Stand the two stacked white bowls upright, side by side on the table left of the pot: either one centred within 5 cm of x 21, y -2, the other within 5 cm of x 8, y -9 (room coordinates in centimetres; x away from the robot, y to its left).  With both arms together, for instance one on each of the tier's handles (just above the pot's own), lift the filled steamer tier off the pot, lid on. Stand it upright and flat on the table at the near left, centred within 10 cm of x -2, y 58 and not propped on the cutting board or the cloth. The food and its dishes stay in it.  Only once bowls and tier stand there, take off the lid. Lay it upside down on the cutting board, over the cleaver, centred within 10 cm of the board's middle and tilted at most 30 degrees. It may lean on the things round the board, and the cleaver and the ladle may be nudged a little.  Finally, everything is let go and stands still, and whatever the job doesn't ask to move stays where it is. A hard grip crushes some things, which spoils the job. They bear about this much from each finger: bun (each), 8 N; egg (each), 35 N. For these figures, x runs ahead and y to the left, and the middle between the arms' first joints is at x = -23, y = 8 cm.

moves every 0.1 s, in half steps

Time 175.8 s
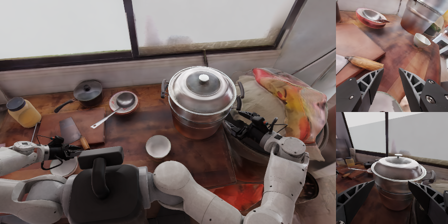C553 R571680378443526578580498560080e563653264 L384744366567562540569466436036e339643290

L362496472500492502500
L364496472500492502500
L368496473500494502500
L394498479500494502500
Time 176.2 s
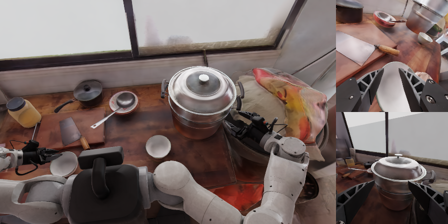C553 R571680378443526578580498560080e563653264 L358742360565563542572467439036e340641288

L419500486
L461500492
L488500499
hold
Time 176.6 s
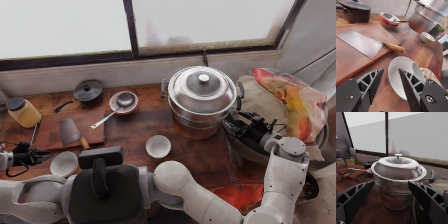C553 R571680378443526578580498560080e563653264 L350742359564563543573467440036e339643288

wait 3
L508516503
L515530508
L517540510498500500495
L519542512498500500495
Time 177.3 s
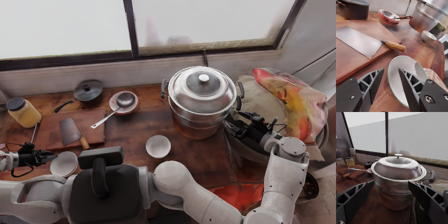C553 R571680378443526578580498560080e563653264 L353748361565563543573467440033e338647288

L517540512500498500492
L515536510500498500494
L508520505500500500471
L502506502500500500473
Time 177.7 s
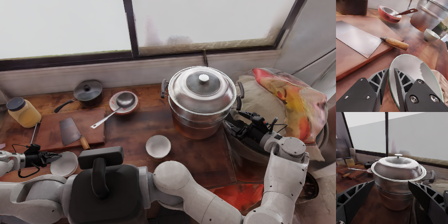C553 R571680378443526578580498560080e563653264 L356754362564563544573467440009e336652287

L498502502500500502488
L500502500500500502495
L500500500500500500495
L500500500498500500495
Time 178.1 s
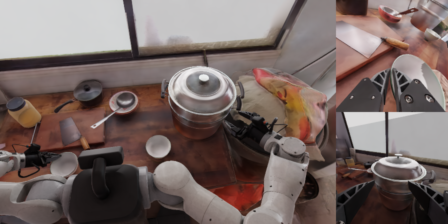C553 R571680378443526578580498560080e563653264 L355754362564563543573467440005e336652287

hold
hold
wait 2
L500478500
L500456500
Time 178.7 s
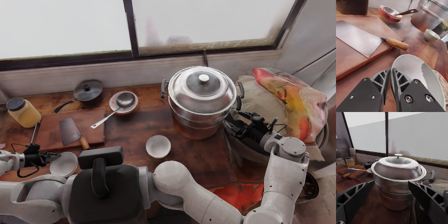C553 R571680378443526578580498560080e563653264 L355751362564564543573466441005e337650288

L500432502
L502422502
L500428502
L502440500
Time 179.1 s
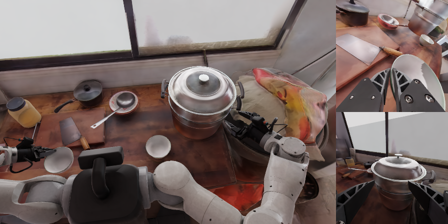C553 R571680378443526578580498560080e563653264 L355737362564564543573467440005e341639288

L502468500
L502488500
hold
hold
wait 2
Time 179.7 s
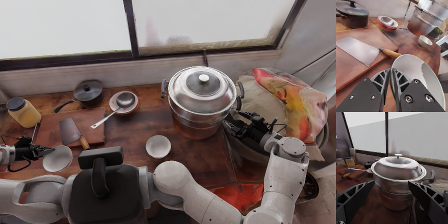C553 R571680378443526578580498560080e563653264 L355735362564564543573467440005e342636287

hold
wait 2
L528500505500502500495
L557500510502504500495
L597498518502508500495
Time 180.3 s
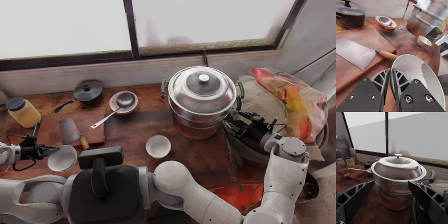C553 R571680378443526578580498560080e563653264 L363735364564564542572467439005e343635288

L622496522500510500495
L638496524500510500495
L638498522500510500495
L641498520500512500495
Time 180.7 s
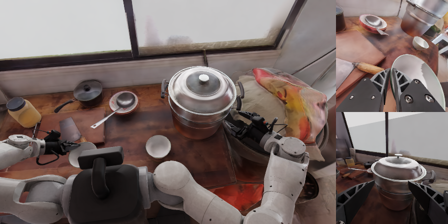C553 R571680378443526578580498560080e563653264 L389734369566565538569468435005e343635291

L640498522502512498495
L642496524502510498495
L640498524500508498495e479560552
L635502538500504498495e495548586
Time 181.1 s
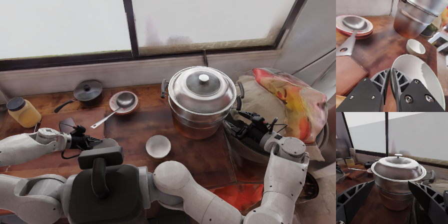C553 R571680378443526578580498560080e563653264 L417734376567565536566469432005e341643301

L629508553500498496495
L616520570500492498495
L600528586498486500495
L580530605500478500495
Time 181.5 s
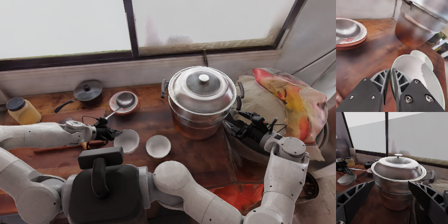C553 R571680378443526578580498560080e563653264 L439737392564565542572468439005e351645327

L567530615502472500495
L558532618500470500495e569546591
L556532618500472500495e574548582
L538546580502482498495
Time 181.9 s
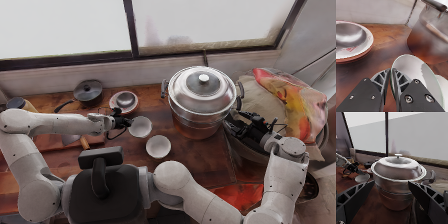C553 R571680378443526578580498560080e563653264 L450744415554565554583469454005e365652345

L518560540502492500495
L501556512
L499538506e526506517
L497518506502498500527e525490513
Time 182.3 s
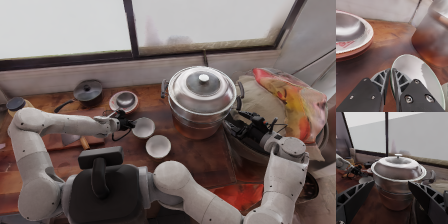C553 R571680378443526578580498560080e563653264 L452753418553565555584468456009e371657350

L496504504502500500527
L496498504502498500519
L495500506
L496500504
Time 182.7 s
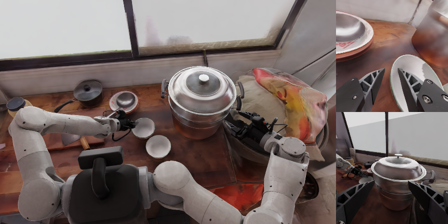C553 R571680378443526578580498560080e563653264 L452753418553564556584469457031e371655350

L496500502
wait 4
R511504515495506510500 L491476491
R523508530490510521500 L484450482
R535514552483516532491 L492416483499496492500
R542518567478520540491 L502396484497492486500
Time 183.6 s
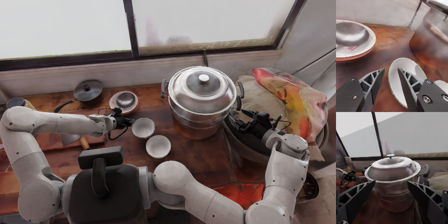C553 R577681385447523581584518550074e566654269 L449742415553563556584465459031e367650345

R543522573477520544489 L534388505499484474500
R545522575477520546494 L562390522500478464500
R545522575477520544491 L580398528498476458507
R543522575477520544493 L583404531496474455507
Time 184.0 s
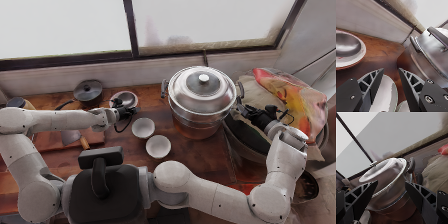C553 R587685400453520586579553530062e572657282 L461720420557549566578443475036e365648344

R543520575477522544490 L587408533496474457506
R543520575477522544493 L587406535496474455500
R543520575477520544491 L587408533496474455500
R541520574477520544494 L585410533496474457500
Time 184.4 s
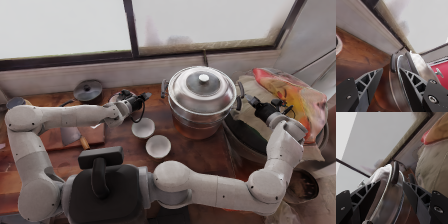C553 R598689414462521590560580506050e575662295 L478700427556532577559420491039e372652349

R530516561484516535493 L572428525495480465500
R521512548489510525500 L554446520497486474500
R511508527493506513500 L527474511499492486505
R501504512 L512492503500498496505
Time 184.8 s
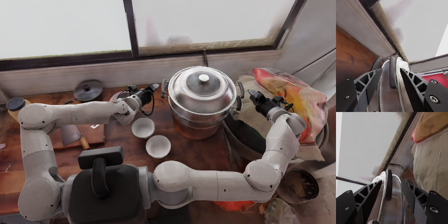C553 R602691422466522591547588496045e576665303 L486691431553525581547412497043e380655354

R498500502 L502502502
hold
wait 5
R488504519 L513506511
R478510538500498500500 L526512523
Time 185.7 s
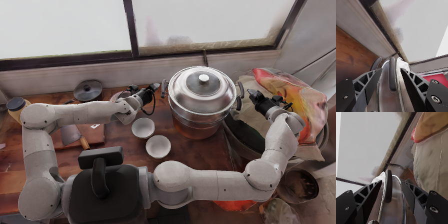C553 R601691424466523591547588496045e576666305 L488692433553525581547412497044e382656355

R467514549502494500500 L533516529498498500500
R471514551 L535516534
R473512552 L535516532500496500500
R473510548500498500500 L531516529
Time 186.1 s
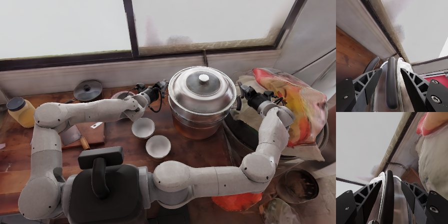C553 R595694434464522590547588497045e575668311 L496695439551525582547412498044e390659358

R483504528500498500460 L518510516500498500460
R495498510500498500460 L503504506500500500460
R504498500500500500471 L498500502500500500471
R506500501500502500479 L500498500500500500478
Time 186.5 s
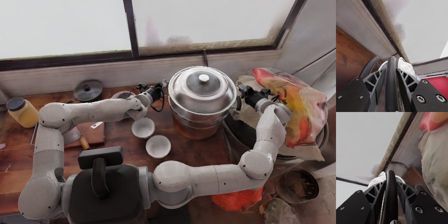C553 R593694436462522590546589498022e575670314 L497696440551525582547412498022e393660358

R506500501500502500479 L500498500500500500478
R506500501502502498479 L498498502500500500478
R506500501 L500498502
R506500501 L500500500
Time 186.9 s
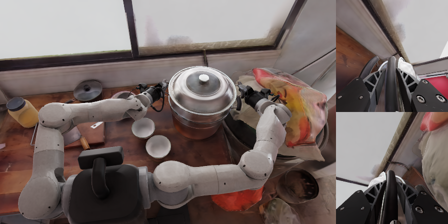C553 R593694436462522590546589498022e575670314 L497696440551526582547412498022e393660358

R506500501 L498500500
R506500499 L498498502
R506500499 L500498500
R506500501 L500500500
R506500501
R504500500
R506500499
R506486499 L500484500
R504472500 L500470500
R504458498 L500456502
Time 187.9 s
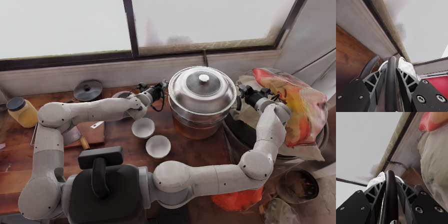C553 R593694436463525589548588496022e575669314 L497695440550528582548412500023e393659358

R504442498 L500442504
R506432499506500503490 L501434506506500497490
R504434500508500503490 L499436506506500497490
R504450502508502503490 L499452506506500497490
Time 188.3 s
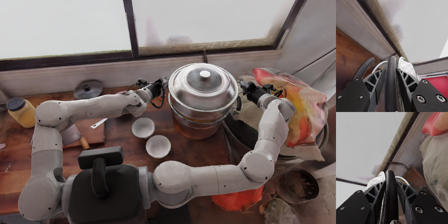C553 R593688436463526589548588495022e575669314 L497689440551528581548412500023e392655357

R504466502508502503490 L497466506504500496490
R504472500508500503490 L499476506
R504472500508500503490 L499476506
R504474500506500503490 L497476506506498497490
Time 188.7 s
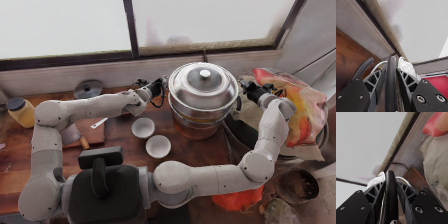C553 R593687436462525589548588495022e575669314 L497688439551528581548412500022e392655357

R504474500506500503490 L497476506506498497490
R502480500 L497480506
R502488500 L497488506
R502492500 L498492504
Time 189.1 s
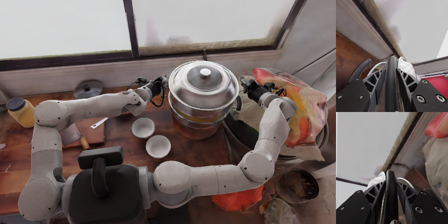C553 R593684436462523590547588497022e575669314 L497686440551526582547412498022e392655357

R502494500 L498494504
L498496504
L498498502
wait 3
R478502504 L474502497500498502490
R455502508500496500490 L450502493500494502490
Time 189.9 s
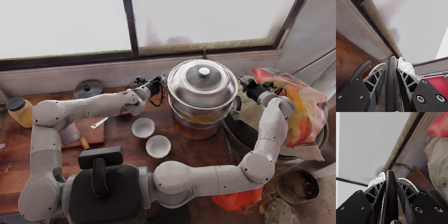C553 R590683437462522590546589499022e575669313 L494684440550525583546411498022e389654356

R423508508500490498490 L419506486498492502490
R404512512498490498490 L402512478498490502490
R378512518498488500490 L376512475498486502490
R363512518498486500490 L364512470498486500490e397508447
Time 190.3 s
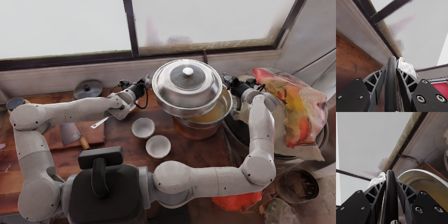C553 R568683441455521587546589503022e575668311 L472685436543525587547412502022e373653349

R355512520498484498490 L356512469498486500490e394510437
R353512521498484498490 L356514469498484500490
R351510519498484498490 L356512469498484502490
R352506517500484498490 L357508467500484502490
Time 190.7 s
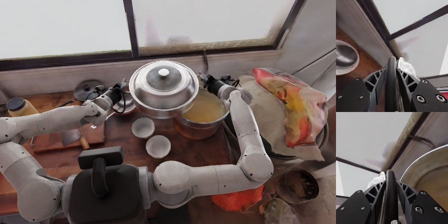C553 R538686445445522581546589507022e575669315 L443686430534525591546412507022e353655334

R350506513500486498490 L357510465500486502490
R350508511500486498490 L359514464498486500490
R353508505502488498490 L361514460498488500490
R353506501502488498490 L361514460498488500490
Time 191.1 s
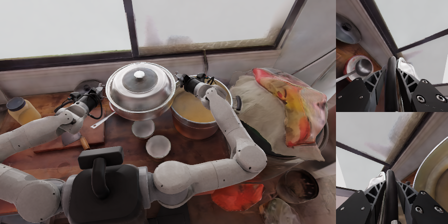C553 R507687446438522575545589511022e572672324 L414688423525525593546412511022e339660311

R352510497500490498490 L362516458498488500490
R352510493500490498490 L362518456498488500490
R353512487502490500490 L362518454498490500490
R353512485502490498490 L364518452498490498490
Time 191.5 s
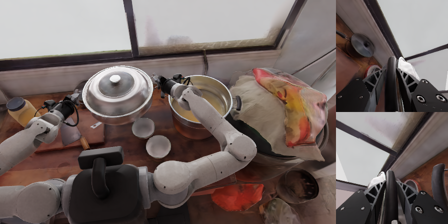C553 R477689444433522571544589514022e567676335 L386690414519525595545412514022e335669284

R353514479502492498490 L362518452498490498490
R354512473502492498490 L360516452498490500490
R355512467502492498490 L360514450500490500490
R353512465502492498490 L360514450500492500490
